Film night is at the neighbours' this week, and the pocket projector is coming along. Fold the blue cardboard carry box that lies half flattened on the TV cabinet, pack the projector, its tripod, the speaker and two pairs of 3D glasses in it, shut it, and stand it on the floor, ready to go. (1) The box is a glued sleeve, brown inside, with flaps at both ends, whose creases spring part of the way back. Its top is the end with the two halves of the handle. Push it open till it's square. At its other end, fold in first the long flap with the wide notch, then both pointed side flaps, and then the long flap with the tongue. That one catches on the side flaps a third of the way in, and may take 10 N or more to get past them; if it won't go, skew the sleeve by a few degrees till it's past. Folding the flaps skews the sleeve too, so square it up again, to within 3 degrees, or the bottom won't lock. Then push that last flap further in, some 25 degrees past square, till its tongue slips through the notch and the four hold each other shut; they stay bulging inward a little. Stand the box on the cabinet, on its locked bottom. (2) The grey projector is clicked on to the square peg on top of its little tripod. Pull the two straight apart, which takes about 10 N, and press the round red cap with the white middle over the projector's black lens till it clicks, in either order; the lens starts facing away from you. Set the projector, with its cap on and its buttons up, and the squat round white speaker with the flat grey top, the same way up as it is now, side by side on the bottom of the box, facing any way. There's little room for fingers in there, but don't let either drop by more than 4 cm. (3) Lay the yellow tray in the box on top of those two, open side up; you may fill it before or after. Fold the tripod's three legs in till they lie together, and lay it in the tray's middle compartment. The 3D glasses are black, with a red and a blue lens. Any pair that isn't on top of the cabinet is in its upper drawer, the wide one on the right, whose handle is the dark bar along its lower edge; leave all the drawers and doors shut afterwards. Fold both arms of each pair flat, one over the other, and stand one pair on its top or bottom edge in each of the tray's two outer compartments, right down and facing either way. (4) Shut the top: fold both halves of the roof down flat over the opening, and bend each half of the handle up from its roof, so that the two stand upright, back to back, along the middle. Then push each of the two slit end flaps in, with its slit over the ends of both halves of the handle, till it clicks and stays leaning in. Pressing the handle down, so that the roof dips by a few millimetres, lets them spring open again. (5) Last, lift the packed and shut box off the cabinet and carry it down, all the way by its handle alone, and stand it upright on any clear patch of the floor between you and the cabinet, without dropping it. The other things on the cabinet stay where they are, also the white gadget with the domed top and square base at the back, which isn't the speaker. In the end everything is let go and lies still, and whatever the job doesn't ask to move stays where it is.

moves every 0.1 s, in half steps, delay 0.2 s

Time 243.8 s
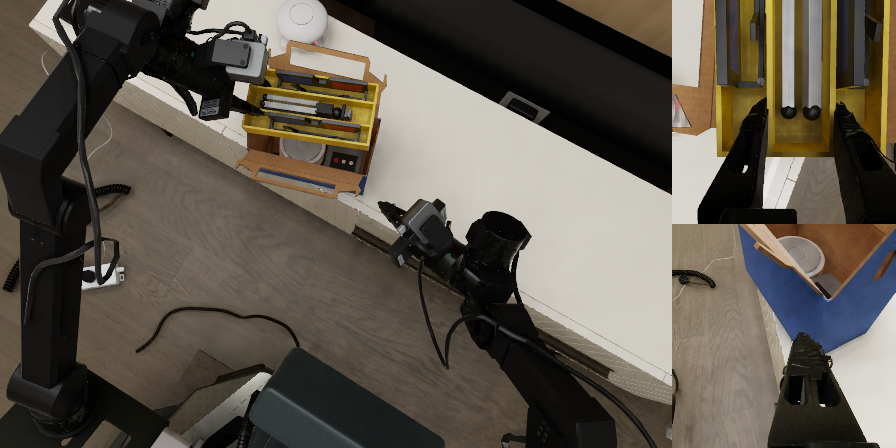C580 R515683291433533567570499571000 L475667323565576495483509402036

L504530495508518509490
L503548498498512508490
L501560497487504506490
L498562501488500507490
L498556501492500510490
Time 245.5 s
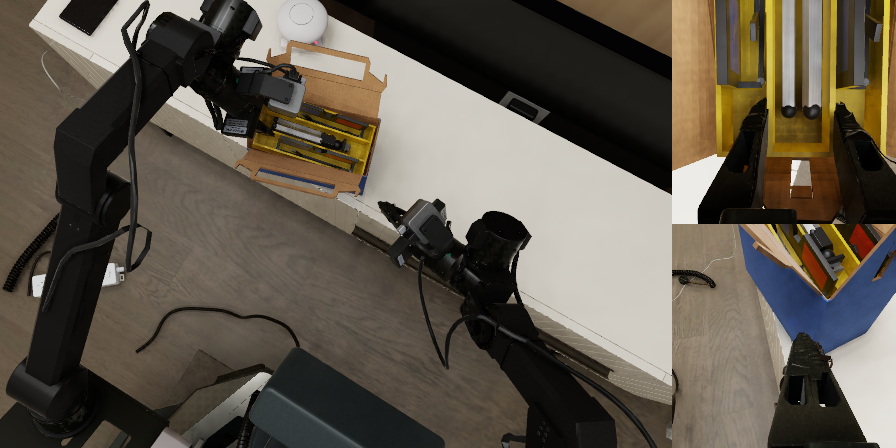C580 R515683291433533567570499571000 L475687323541591494473506404036

L496506500
L494508501
L494506501
L496506500
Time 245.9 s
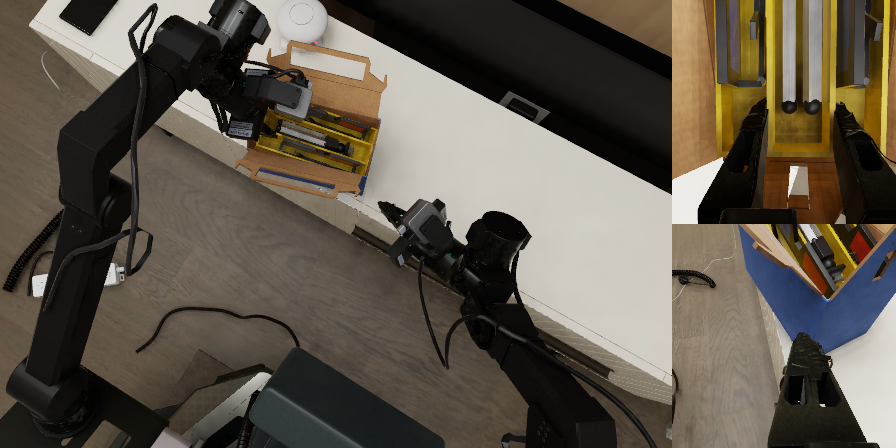C580 R515683291433533567570499571000 L476687322538592496473507404036

L496506500
L497506499
L497504499
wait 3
L498506501
L498510501
L498508501501500502514
L498504501501500502510
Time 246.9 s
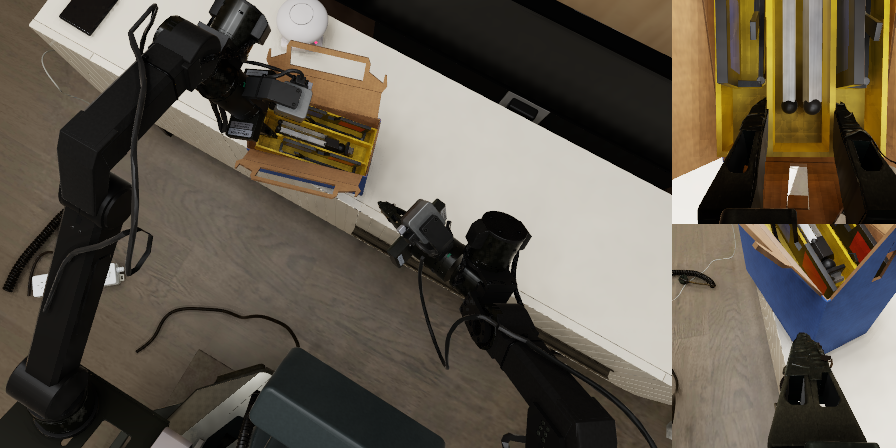C580 R515683291433533566570499571000 L476687322539592495473507404036

L500500500500500500507
hold
hold
hold
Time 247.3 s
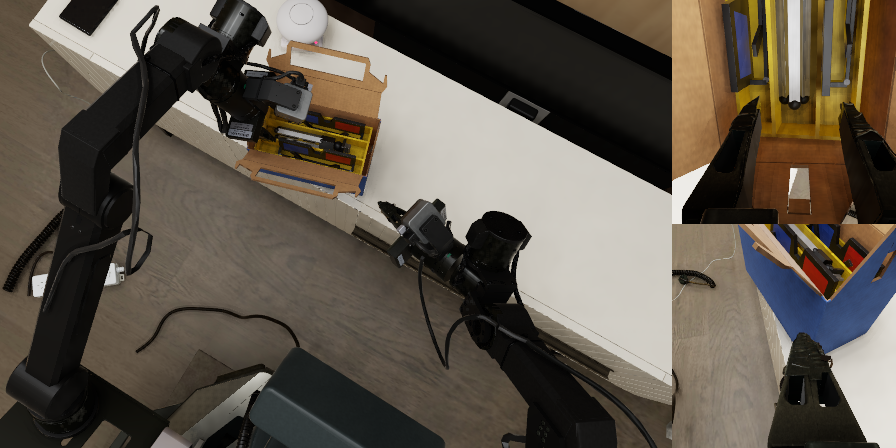C580 R515683291433533566570499571000 L476688322537593496473507404045

hold
hold
L496474500502498496500
L492450502506498494500
L487430506510496494500
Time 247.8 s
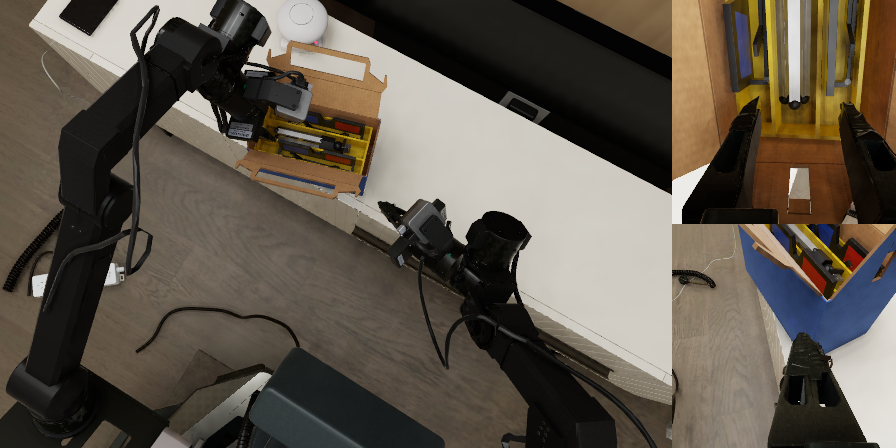C580 R515683291433533566570499571000 L476688322538593496473506404045

L487424506512496493500
L488428507509494488500
L489430509507492484500
L491450515500490474500
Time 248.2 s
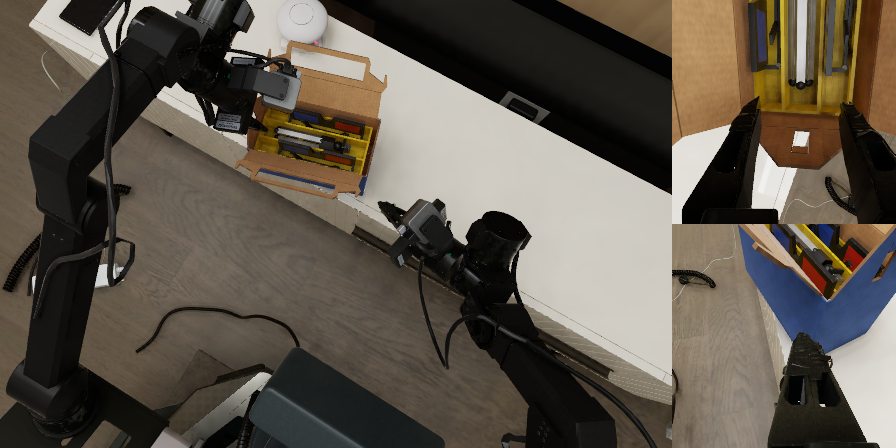C580 R515683291433533566570499571000 L474677323542591501475513404045

L494464520496490467500
L488482526492490468460
L487490529489490467460
L486498534489490467468
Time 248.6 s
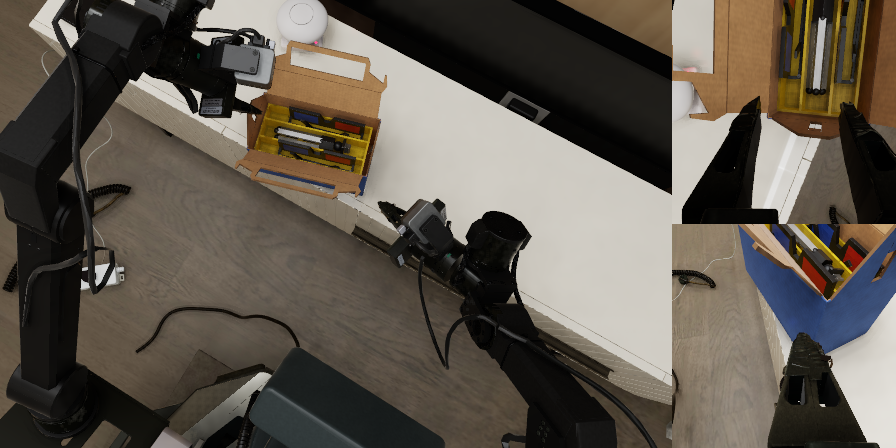C580 R515683291433533566570499571000 L473666326559580504483517403039

L483504537487490468488
L478518544486490469500
L473526552485492467500
L474544553487494475500
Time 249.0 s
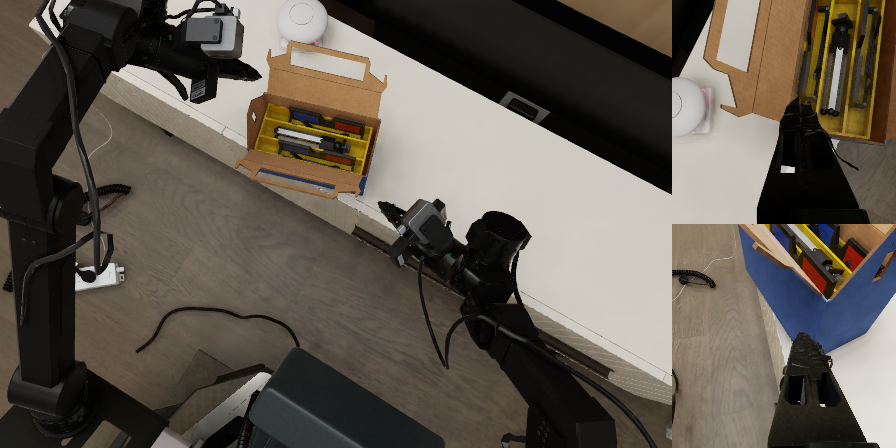C580 R515683291433533566570499571000 L472664331575566502491514401000

L477554547491494485500
L485546537493498488500
L489534528494500490500
L492520521496498493500
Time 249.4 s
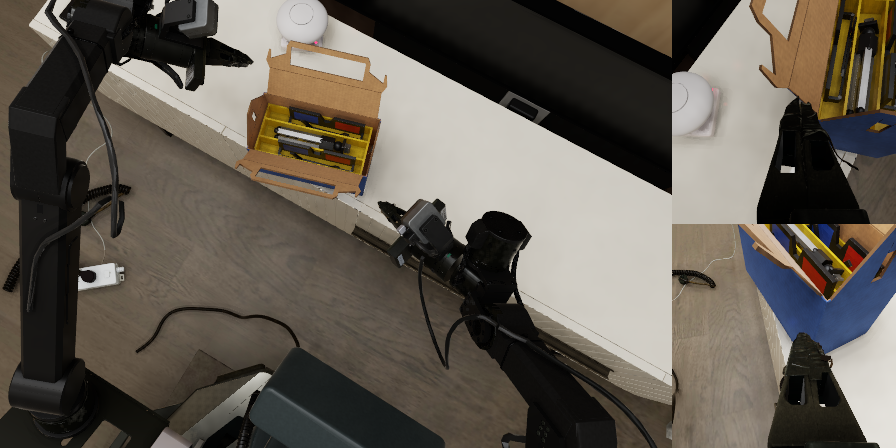C580 R515683291433533566570499571000 L468671341586550500497506400000

L501520513
L508518509
L510518505497502499500
L511518503
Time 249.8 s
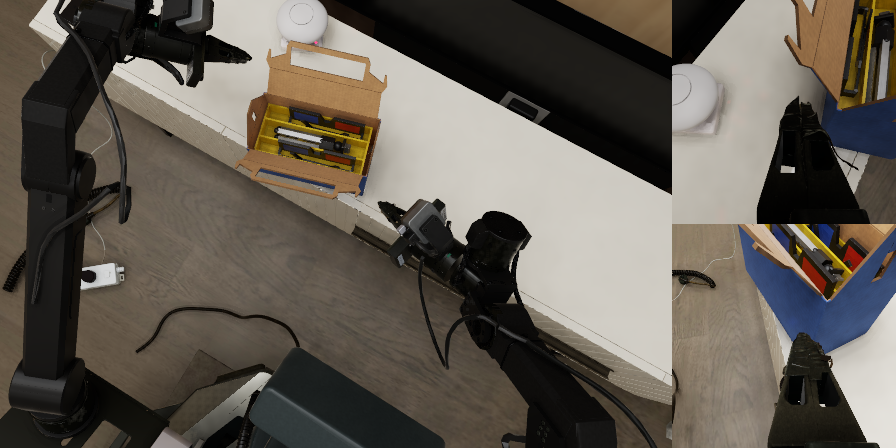C580 R515683291433533566570499571000 L467675345588547500498504400000

L511520503
L513514502496500498500
L514512503
L510512501
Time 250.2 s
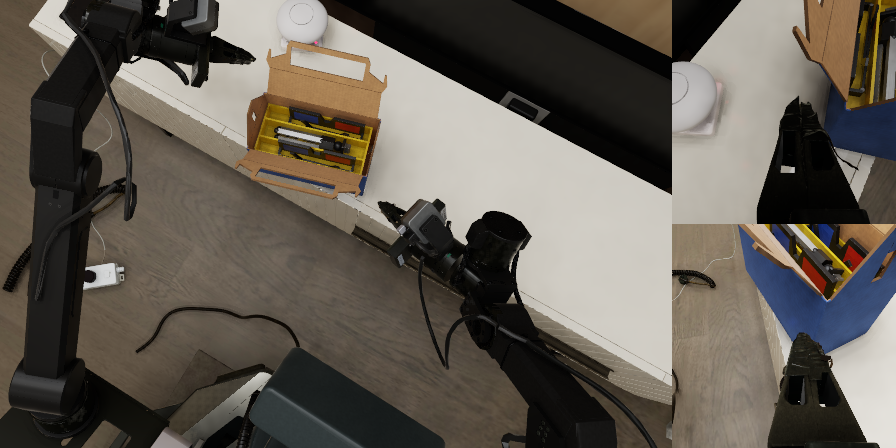C580 R515683291433533566570499571000 L468678346589546499498502400000

L506512499
L504506500
L503502498
L503504498
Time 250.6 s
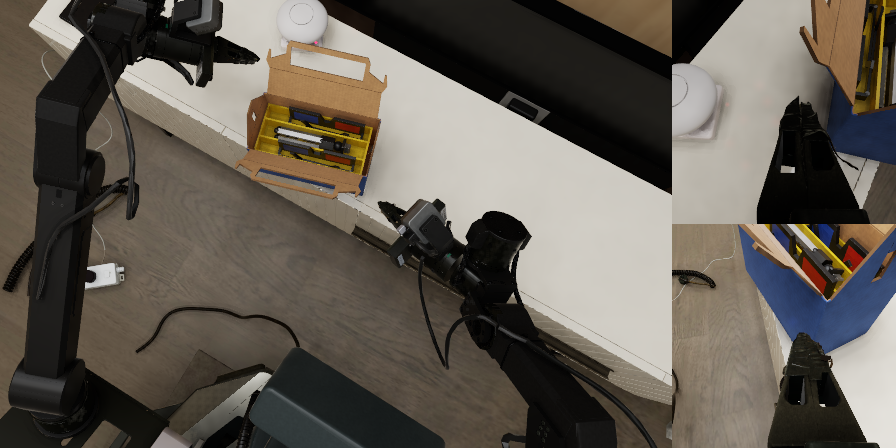C580 R515683291433533566570499571000 L469679346589546499498502400000

L503504498
L503502498
hold
hold
hold
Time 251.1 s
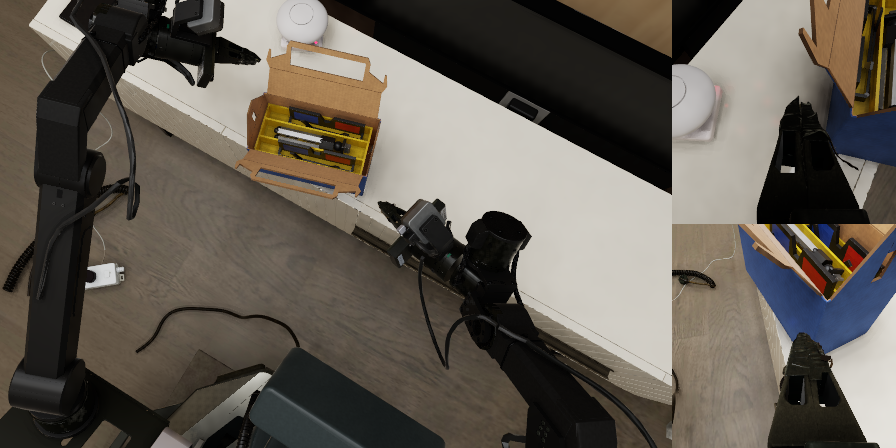C580 R515683291433533566570499571000 L469679346589546498497502400000

R477498505 L522504494500502500500
R455496511497502499500 L547506488500504500500
R436494514 L548492475
R428494513 L536478471499504498500
R453484519 L510470463
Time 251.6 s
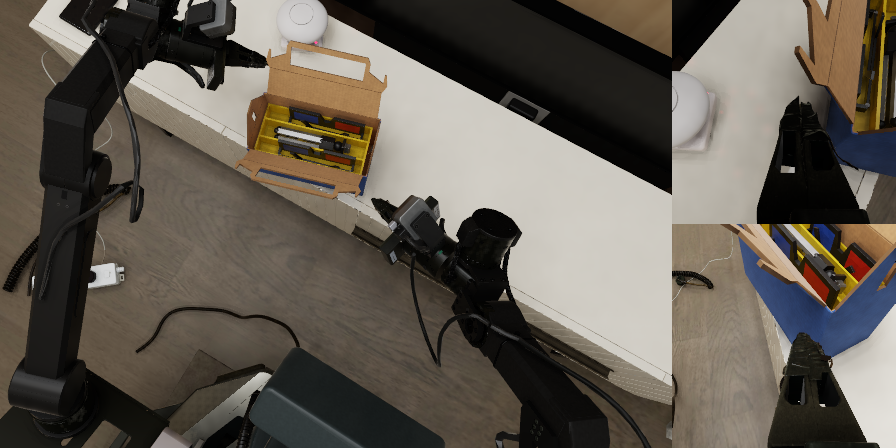C580 R511682293434534567571499570000 L474681345589546497497501400000

R476474526 L497466457
R498470539 L491478451
R508472547 L490490450
R510488548 L493496466
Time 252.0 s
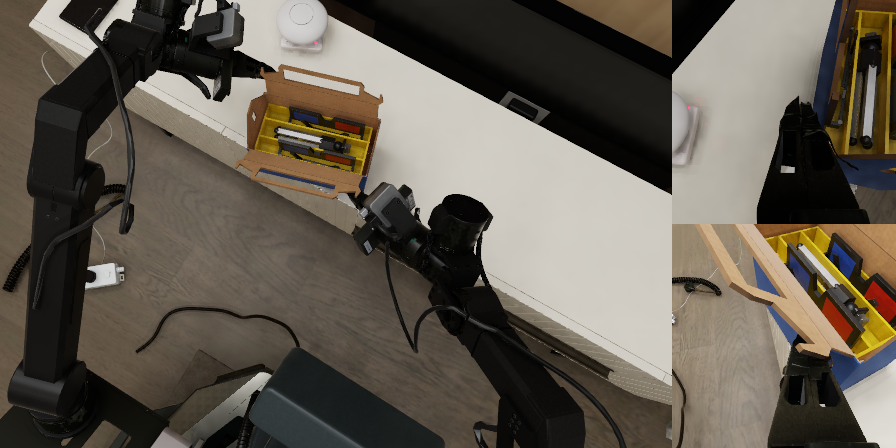C580 R504679296433534566570500572000 L476677338589546497496501400000

R512502549 L497498483
R508512532 L484494512
R504516514 L467492530
R519510486 L446482531503502501500
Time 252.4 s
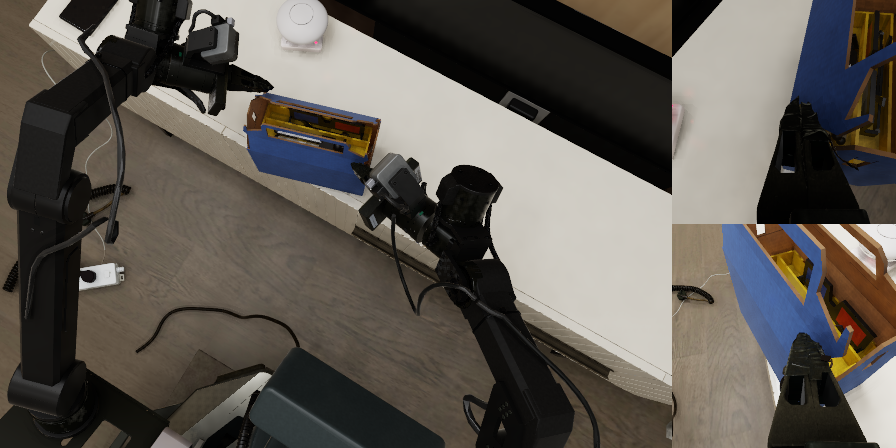C580 R505675304433533566570499571000 L475677333589546496496500400000

R538504467 L435476521
R558492472498502497500 L463454497504502500500
R568474489501506497500 L491436477507506500500
R567470499503506498500 L509426464509510499500
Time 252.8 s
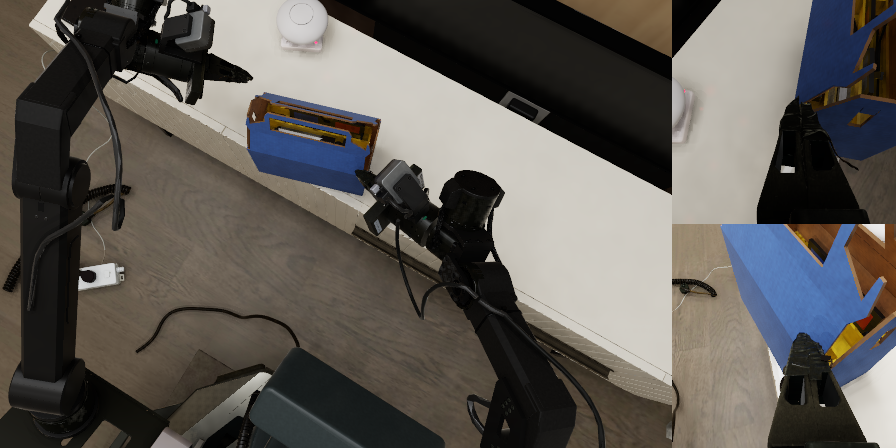C580 R508680302432535565569501572000 L466674336589546494493500400000

R569476514499510494500 L519426462507510500540
R573480528492516491500 L525434461506510501540
R575476541492520491500 L529440459506510501540
R547486527497512495500 L519458474507506500535
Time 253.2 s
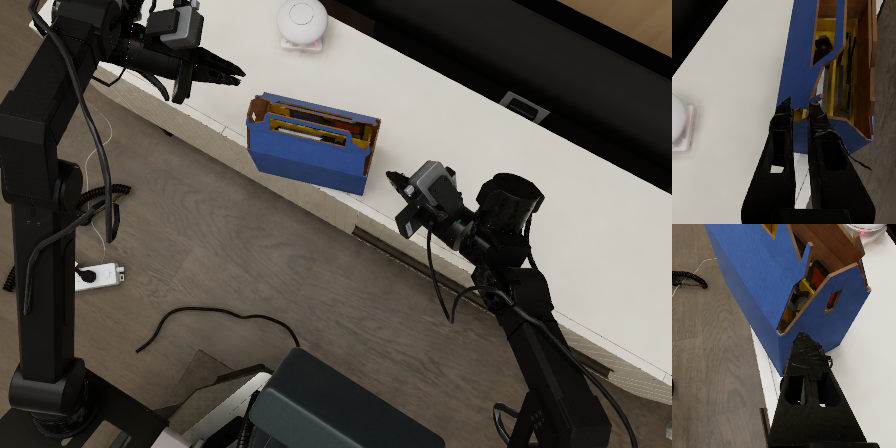C580 R520675302436538567573500569000 L467663330588547491488503401019

R517504513 L530480479506506501522
R500518500 L538498481500506504510
R499514498 L542502477499508506500
L525498487
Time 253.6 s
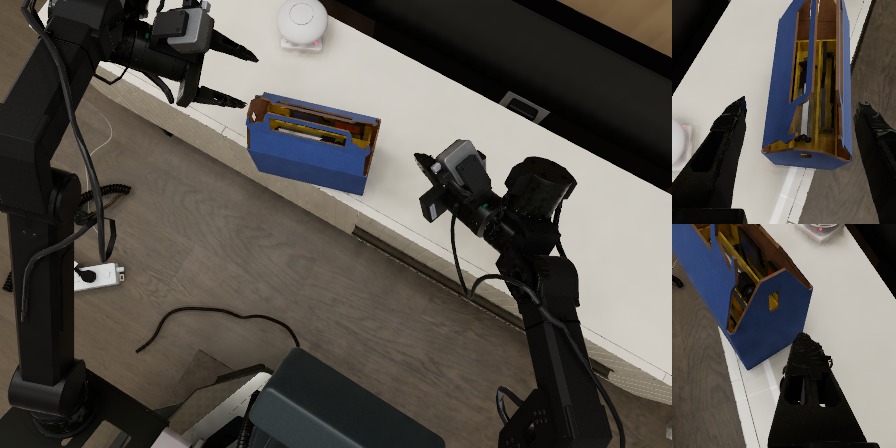C580 R528672306442541571577499563000 L472657325586549488484505401063

L521498492
L519502493501502502500
L521504489
L518498491501502502500
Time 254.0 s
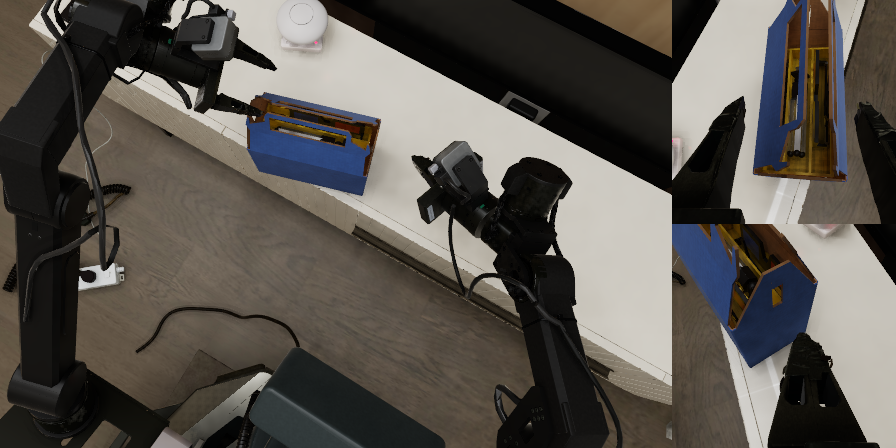C580 R527673306442542570577499564000 L477658323585551486481504402064

L515498493
L515498493501502502500
L515498493
L516498495500504500500
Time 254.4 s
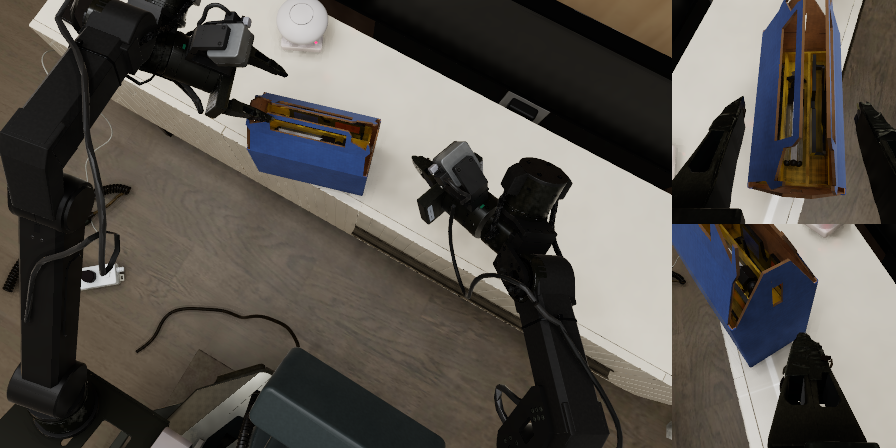C580 R527674306442542570577499564000 L481660322584552485480503402064

L510498496
L504498500
hold
hold
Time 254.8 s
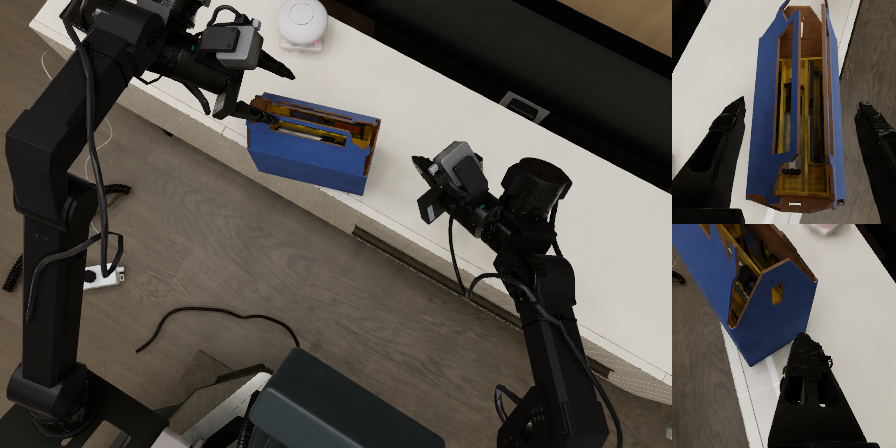C580 R528674306442542570577500564000 L483660321583552483479503402064

hold
L517506494502500503483
L535516488501502509483
L546520479501504509490
L547518481500504507500
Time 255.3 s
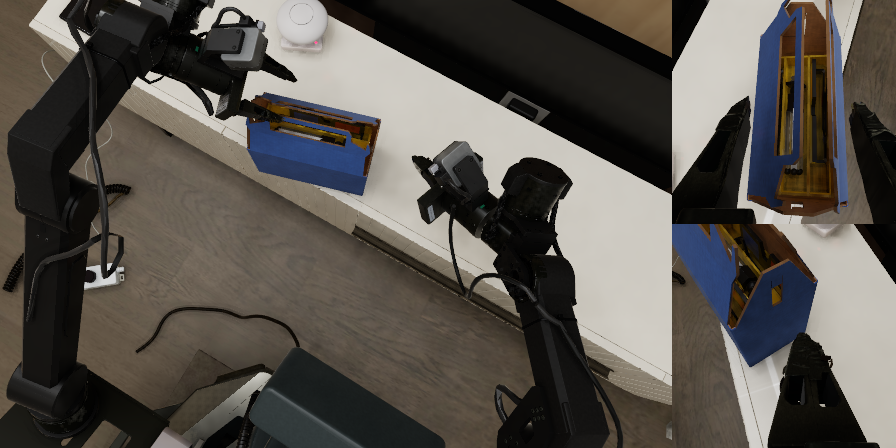C580 R528673306442542570577499564000 L485661320582555484479503402053

L545522482500504507500
L545524482500504507500
L546522483501502509500
L544518484501502506500
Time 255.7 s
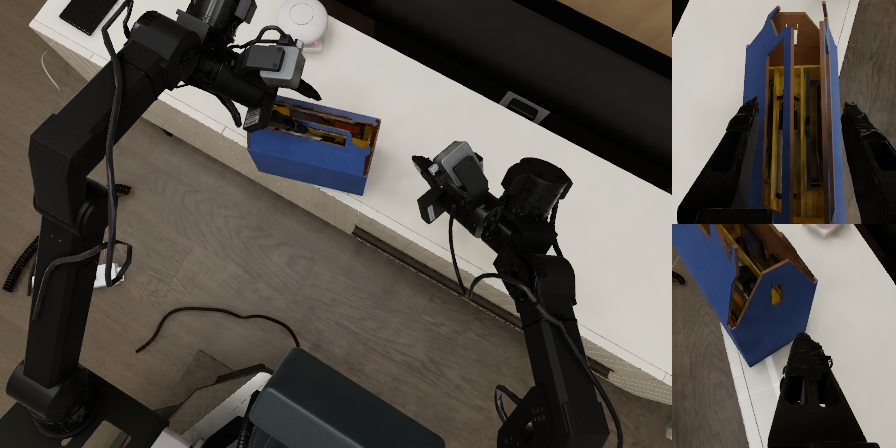C580 R528673306442542570577499564000 L493666317578560482476502403048

L529510489
L512502497500502500486
L501498502500500500486
L499498503501500502491
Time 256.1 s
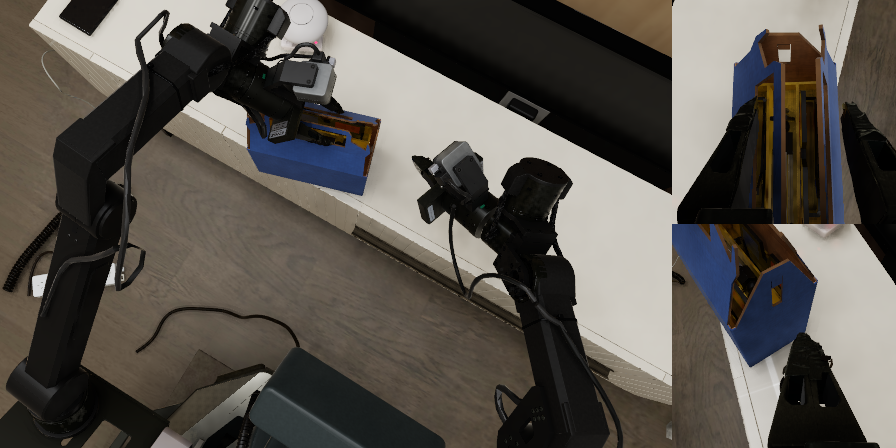C580 R528673306442542570577499564000 L500669314575563481475501403045

hold
hold
hold
hold
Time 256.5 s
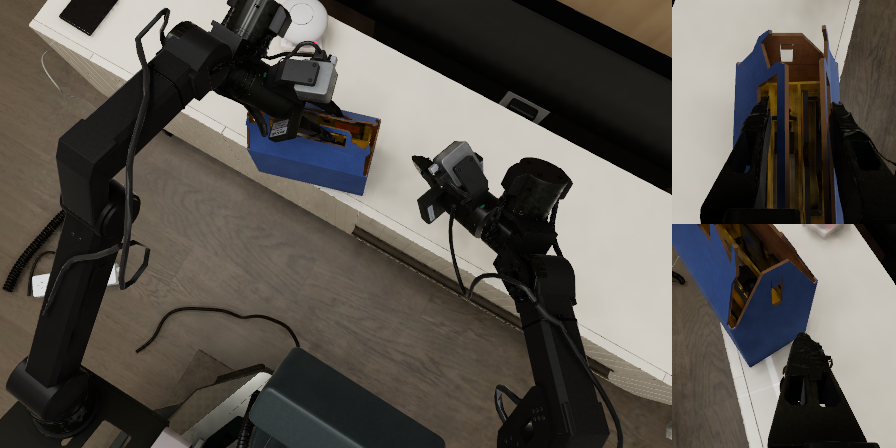C580 R528673306442542570577499564000 L500669314575563481475501403034

L500500504502498499486
L502500508501496497486
L501500509501496497482
L502498511502496496489
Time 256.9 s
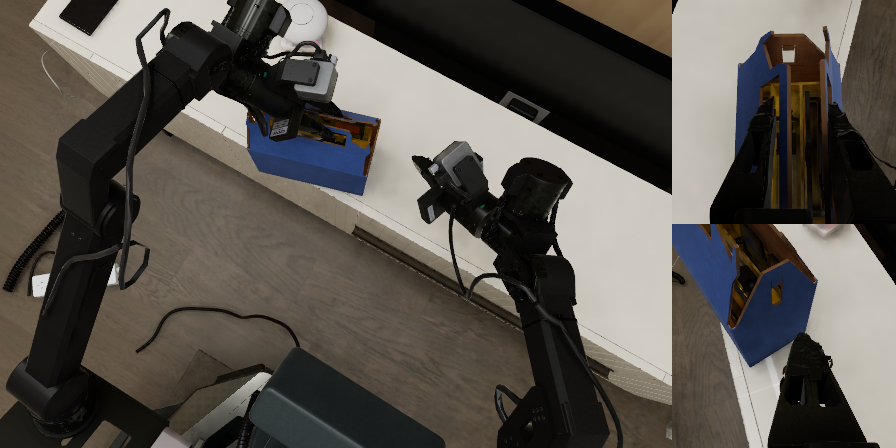C580 R528673306442542570577499564000 L500669315575563482475502403029

L500496507503496498490
L498494504502498499495
L498494504500498500495
L498494504
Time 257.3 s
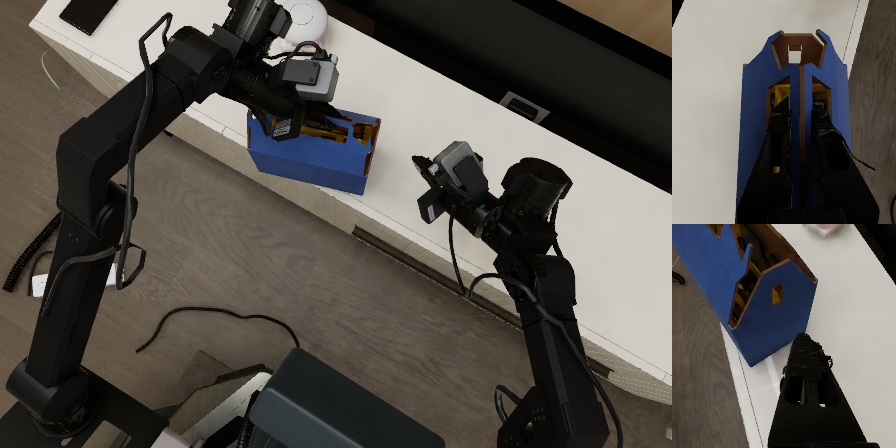C580 R528673306442542570577499564000 L501670316576562483477503403012

L498494504
L498502504500500500490
L498508504498502501490
L498518504499502503490
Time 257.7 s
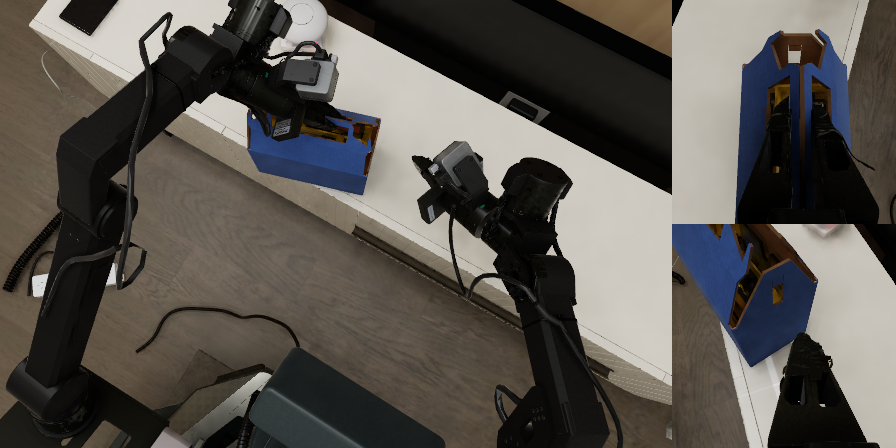C580 R528673306442542570577499564000 L501670316576562483477503403012

L498520504500502504490
L498526501
L498530501499502506490
L498536501497502507490
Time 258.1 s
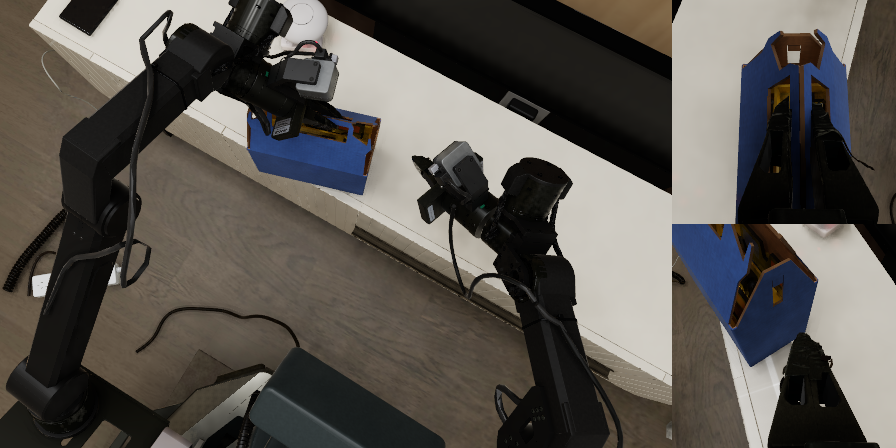C580 R528673306442542570577499564000 L501670316576562482476502403011

L498542501497500507490
L498542501497500507504
L497530495496500505500
L496518493
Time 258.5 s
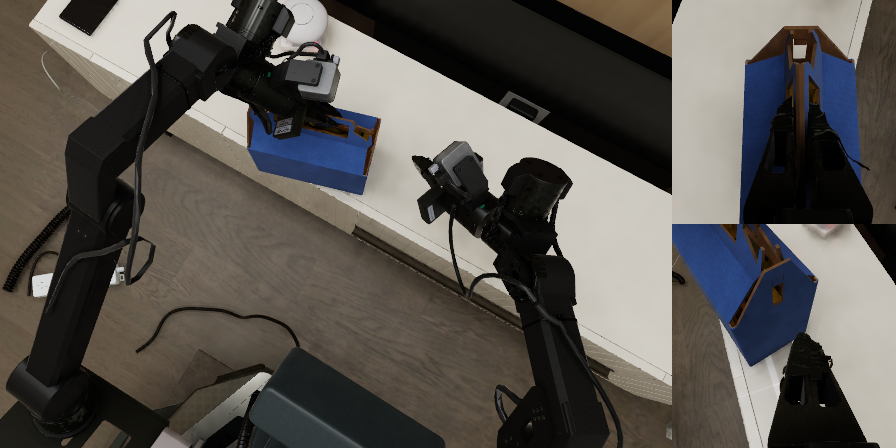C580 R528673306442542570577499564000 L501672317576563483475504403008

L497514495
L497512495
L497510495
L497510495
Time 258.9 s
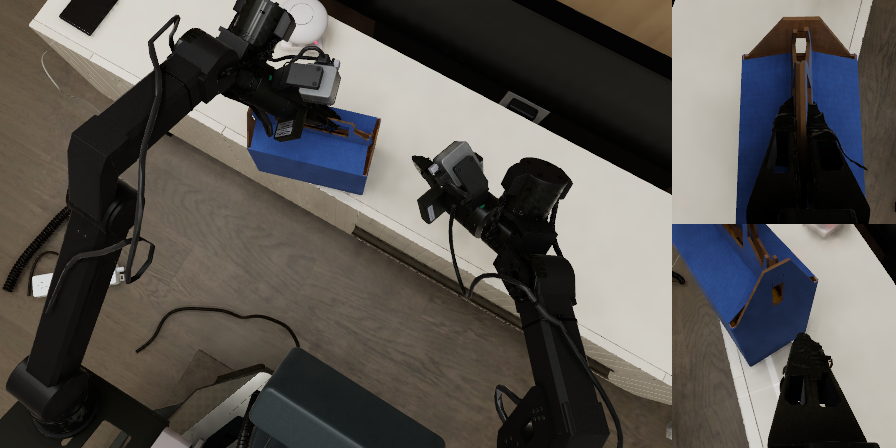C580 R528673306442542570577499564000 L501674317575564483475503403006

L497510495
L498510497
L499508498
L499506498
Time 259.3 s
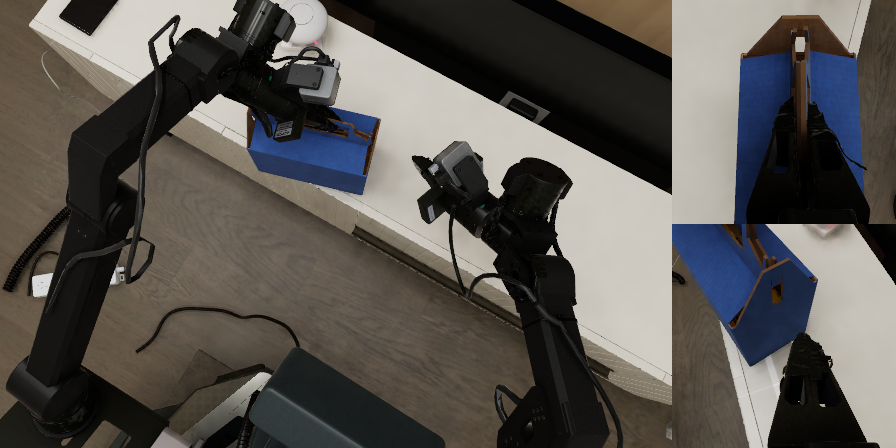C580 R528673306442542570577499564000 L501674317575564483475503403006

hold
hold
L501496502
hold
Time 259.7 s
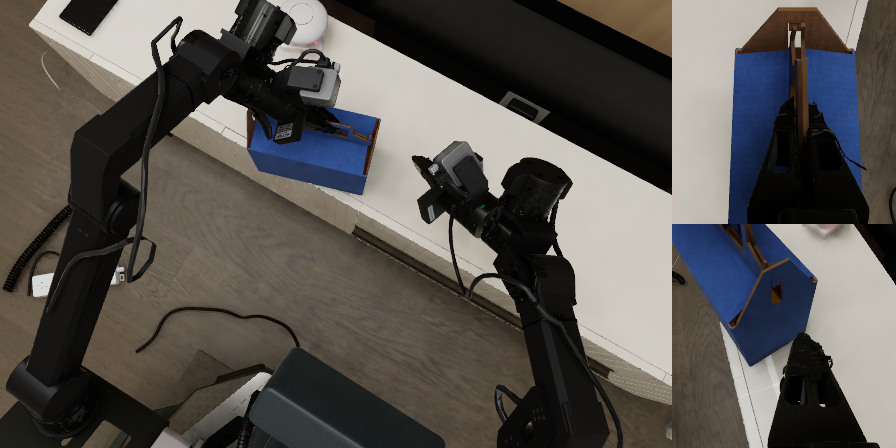C580 R528673306442542570577499564000 L500676316574565482475501403006

hold
L503498501500502500514
L502498499500502500505
L502496503
L502494503
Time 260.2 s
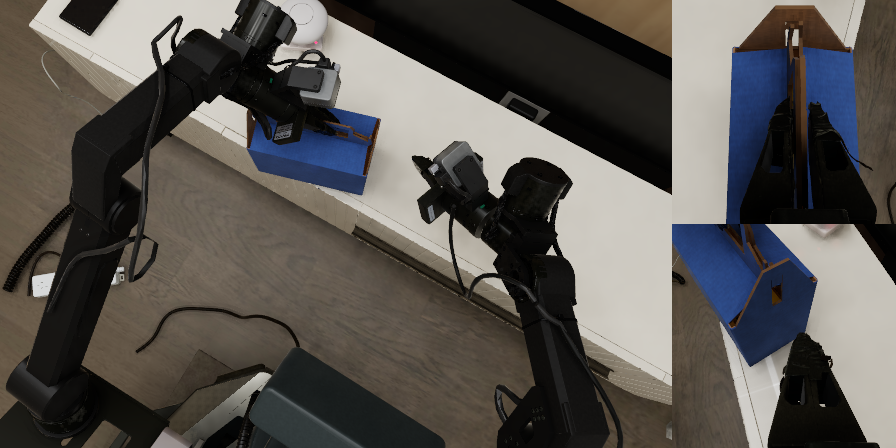C580 R528673306442542570577499564000 L500676316573565481475500403012

L501496502
L501496502
hold
L500506500
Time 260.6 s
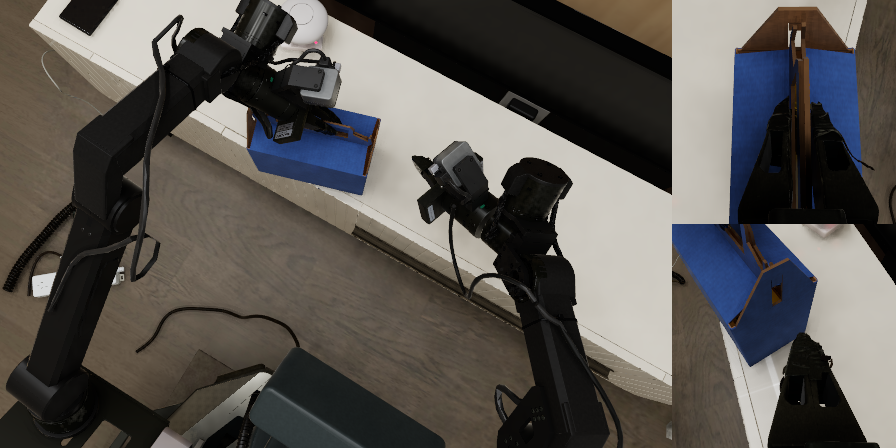C580 R528673306442542570577499564000 L500676316574565481475501403011

L497516499
L497520499
L497518499
L496518500
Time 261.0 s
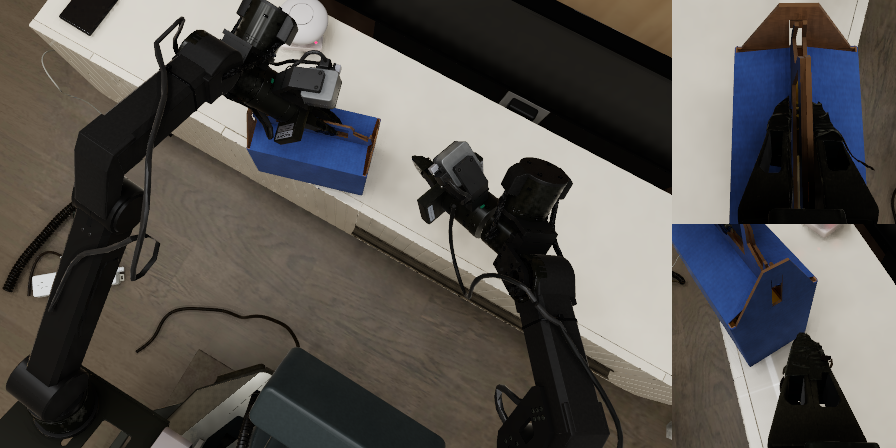C580 R528673306442542570577499564000 L501677316574565482475501403011

L496520500
L496520500
L496514500
L496512500
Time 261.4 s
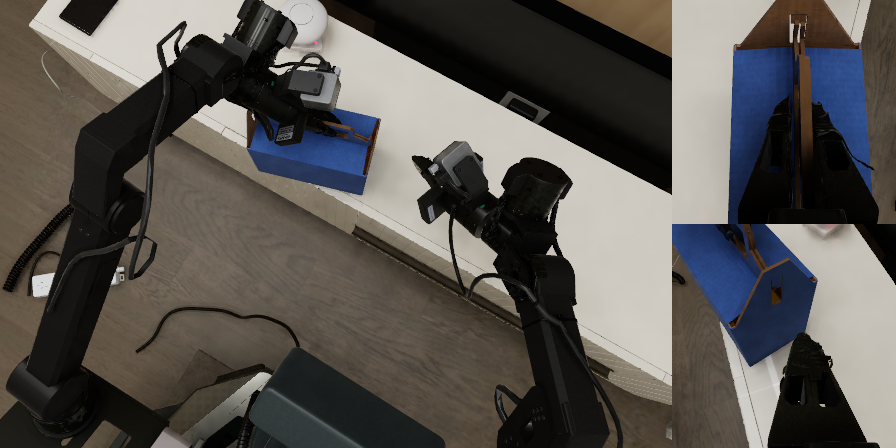C580 R528673306442542570577499564000 L501679316574564482474502403011

L496512500
L496512500
L496512500
L496510500
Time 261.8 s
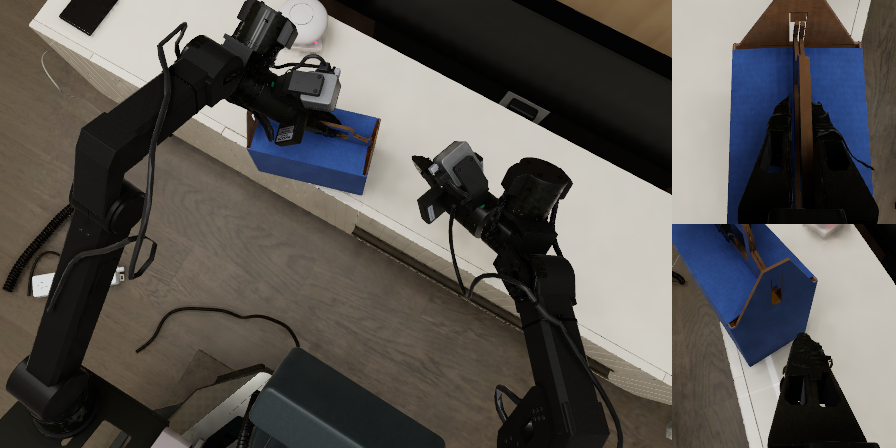C580 R528673306442542570577499564000 L501679316574564482474502403011

L497508499
hold
hold
hold
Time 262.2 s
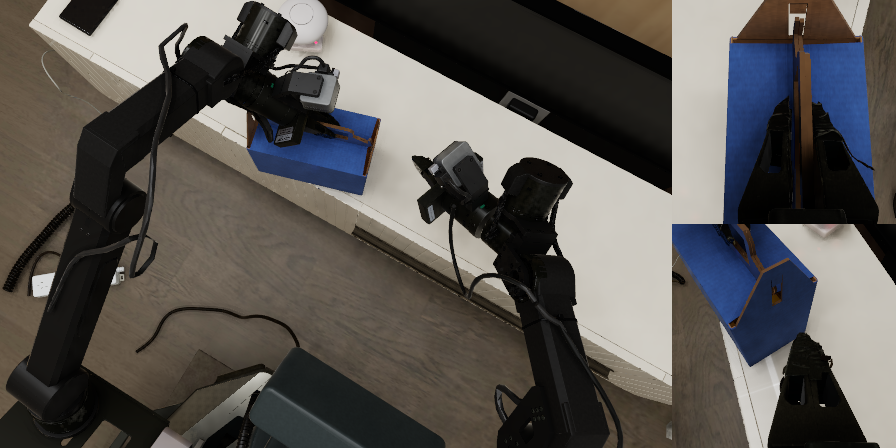C580 R528673306442542570577499564000 L500681316574565481474501403011

L500500500500498500514
L500500500500498500514
L500498500500500500509
L501494502
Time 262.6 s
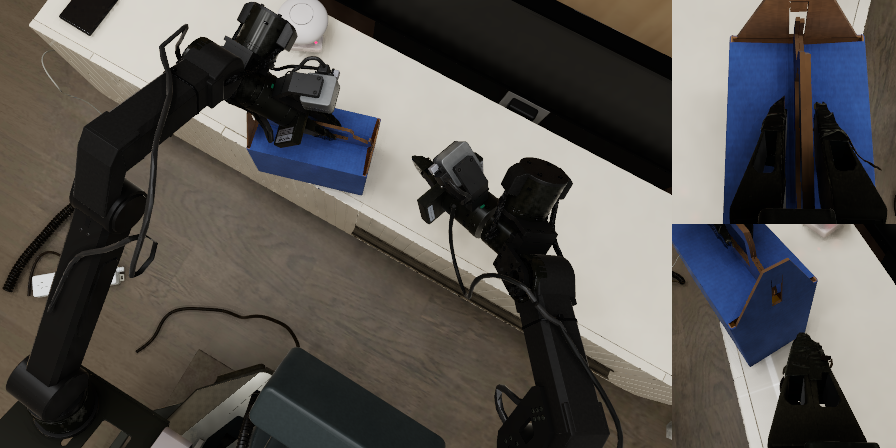C580 R528673306442542570577499564000 L500681317574565481475501403016

L501494502
L503494501
L503494501
L483478506
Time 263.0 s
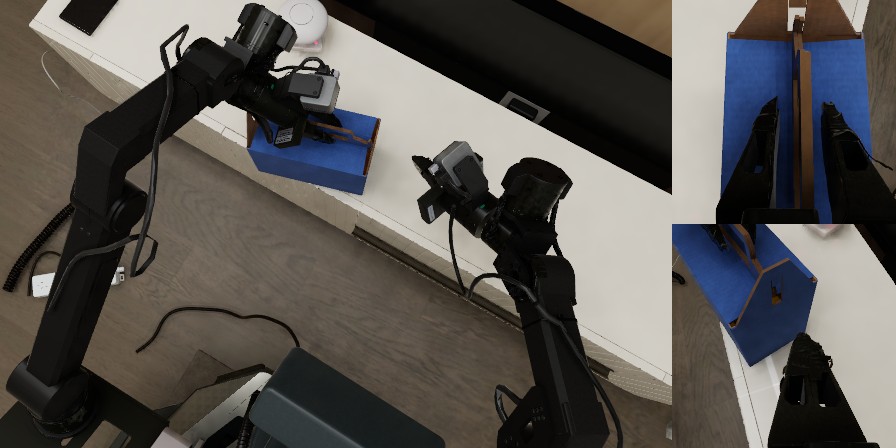C580 R528673306442542570577499564000 L500682316574565481475500403025

L463464509
L447450516
L441446518503496498500
L456460513
L452466510501494497500
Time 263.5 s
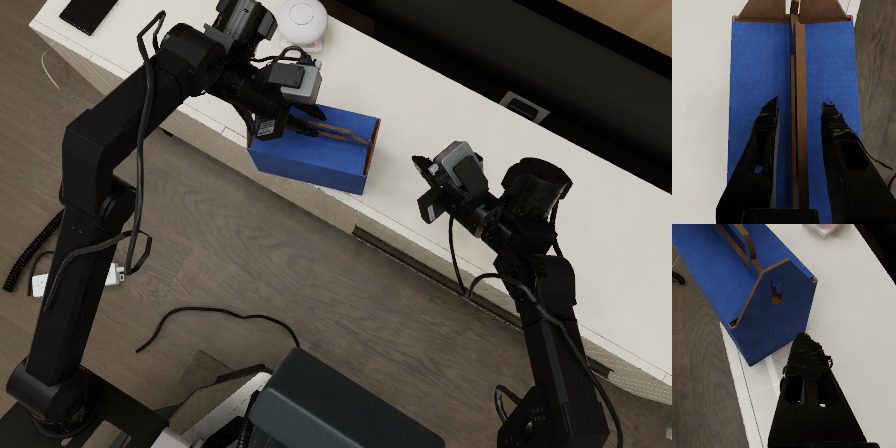C580 R528673306442542570577499564000 L493676318573565481475500403025

L444468508497494495500
L430470512498492497500
L427470512498488497500
L426474510498488497500
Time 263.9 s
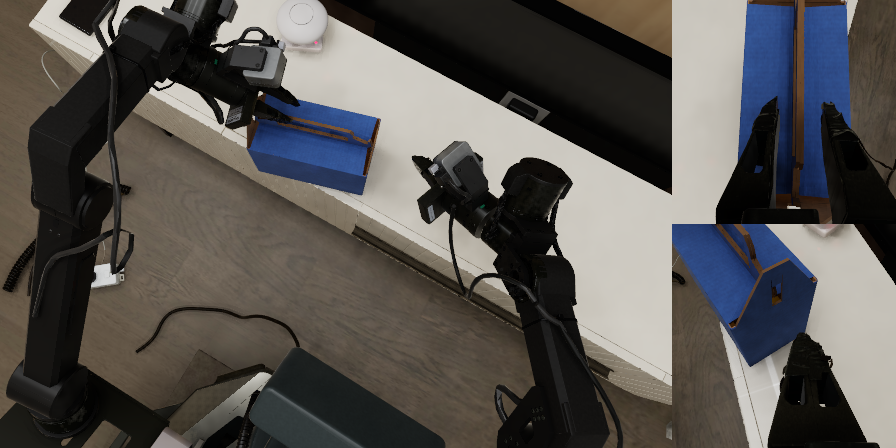C580 R528673306442542570577499564000 L483670321576563484478502402025

L426478510498488497500
L426496510498482497500
L427512507498478497500
L427520503498478497500
